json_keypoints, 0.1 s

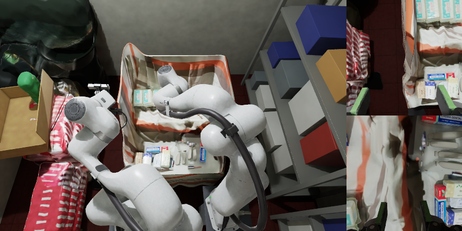R 488 -10 154, -9 -17 -98, -100 1 9, 49. L 350 316 392, 47 0 -88, -1 -100 0, 91. Camera -135 39 1240, 48 -3 -88, -3 -100 1
{"right": {"points": [499.0, 10.8, 271.6, 522.3, -10.4, 150.7, 453.2, -9.7, 157.2]}, "left": {"points": [293.4, 316.2, 498.3, 349.5, 260.6, 392.3, 350.2, 371.4, 392.5]}}

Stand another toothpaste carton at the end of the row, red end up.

{"right": {"points": [428.2, -10.1, 230.1, 452.5, 12.6, 109.7, 383.3, 12.9, 115.8]}, "left": {"points": [293.5, 316.1, 498.3, 349.7, 260.5, 392.4, 350.2, 371.3, 392.4]}}
